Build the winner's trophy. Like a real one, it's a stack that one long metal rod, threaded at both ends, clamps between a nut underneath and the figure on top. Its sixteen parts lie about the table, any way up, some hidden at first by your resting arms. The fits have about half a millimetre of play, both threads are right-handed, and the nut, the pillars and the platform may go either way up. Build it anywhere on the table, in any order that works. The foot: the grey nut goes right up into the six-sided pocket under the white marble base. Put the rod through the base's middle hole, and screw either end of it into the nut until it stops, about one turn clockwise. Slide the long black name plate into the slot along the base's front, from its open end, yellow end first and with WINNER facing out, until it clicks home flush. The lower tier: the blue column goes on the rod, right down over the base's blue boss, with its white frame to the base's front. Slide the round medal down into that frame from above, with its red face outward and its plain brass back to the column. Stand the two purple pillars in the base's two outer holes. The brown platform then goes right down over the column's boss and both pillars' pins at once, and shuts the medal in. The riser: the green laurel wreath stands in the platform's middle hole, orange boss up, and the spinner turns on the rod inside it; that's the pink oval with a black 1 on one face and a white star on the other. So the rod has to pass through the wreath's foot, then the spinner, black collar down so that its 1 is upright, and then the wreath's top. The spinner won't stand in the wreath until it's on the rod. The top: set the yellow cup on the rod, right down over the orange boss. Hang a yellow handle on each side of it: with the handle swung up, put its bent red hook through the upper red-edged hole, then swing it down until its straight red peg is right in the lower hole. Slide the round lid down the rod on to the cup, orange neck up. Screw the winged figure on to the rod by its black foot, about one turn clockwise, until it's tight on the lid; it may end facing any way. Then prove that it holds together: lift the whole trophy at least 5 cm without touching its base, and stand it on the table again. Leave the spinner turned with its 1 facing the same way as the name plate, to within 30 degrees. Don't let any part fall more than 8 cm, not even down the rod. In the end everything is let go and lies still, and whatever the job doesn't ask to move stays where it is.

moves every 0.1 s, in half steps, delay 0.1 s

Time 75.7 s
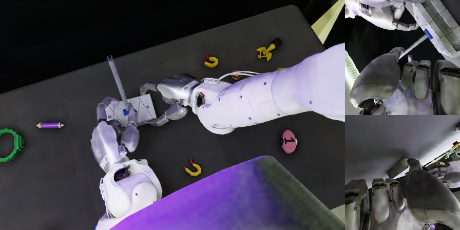C568 R487693335438576482528500404069e565594300 L471671328528526593404500529022e462654199

L503500508
L501500507e516502503
L501502507e518502504
L504504506
L502500505
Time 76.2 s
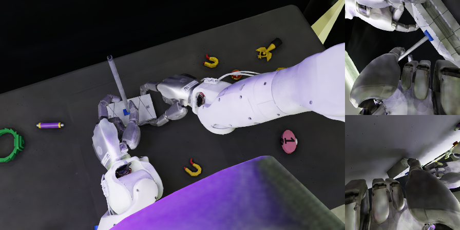C568 R487693335438576482528500404069e565594300 L471671330528526593404500529022e464654200

L502498505
L502500505
L501502507
L502500505500498500477
L501498503500498500477
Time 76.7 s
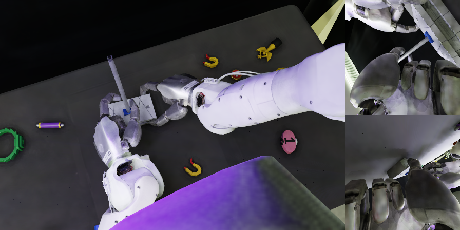C568 R487693335438576482528500404069e565594300 L472671331527526593404500528008e465654201

L500500500500500500495
L500500500500500500495
L500500500500500500495
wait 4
L500500500500512500495
L500500500500522500495
L498500499500530500495
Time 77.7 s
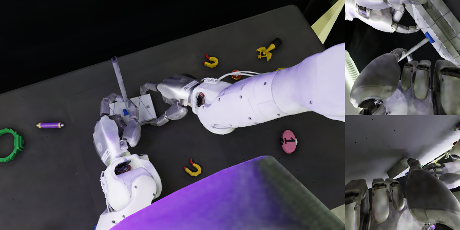C568 R487693335438576482528500404069e565594300 L472671331535526590407500536008e462653201

L498500499500536500495
L498502499500536500495
L498500499500536500495
L498500499499538502495
L498500499499538502495
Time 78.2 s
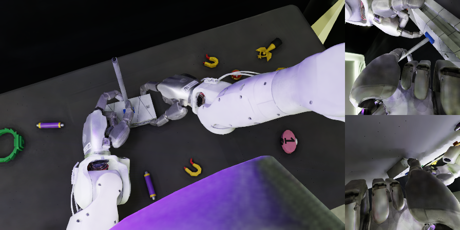C568 R487693335438576482528500404069e565594300 L472672331563526573424500565008e451650202

L497500501500536500495
L497500501500536500495
L500500500500536500495
L500500500500536500495
L498500499500536500495
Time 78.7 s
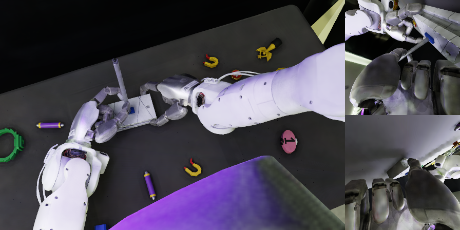C568 R487693335438576482528500404069e565594300 L472672331586526544454500589008e444644213

L498500499500536500495
L499500502500532500495
L499502502500528500495
L499502502500514500495
hold
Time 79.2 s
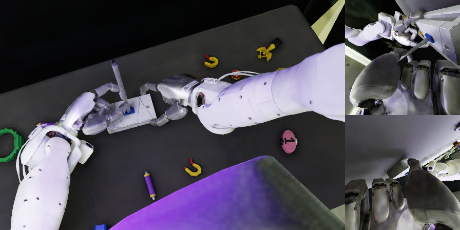C568 R487693335438577483528500404069e565594300 L472672331594525524475500597008e442638223

hold
hold
L500500500499500502520
L500500500499500502520
L500502500500500500515
hold
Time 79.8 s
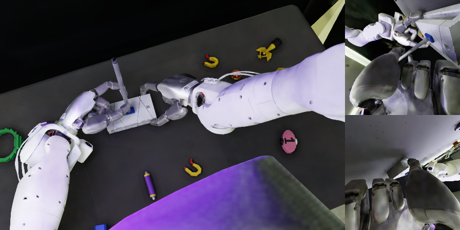C568 R487693335438577483528500404069e565594300 L472672331594526524475500597023e442638223

hold
hold
hold
L498500499500488500500
L498500499500476500500
